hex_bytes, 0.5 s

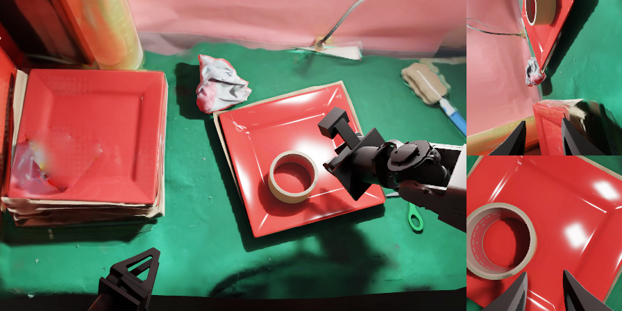R 177 846 294, -38 85 37, 69 -1 72, 31. L -126 803 114, 48 40 79, -24 92 -32, 31. Camera 946, 0 94 34, 100 0 0

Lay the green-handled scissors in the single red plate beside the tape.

5C58F06CD65D878A6BA5E800800800800800800A82
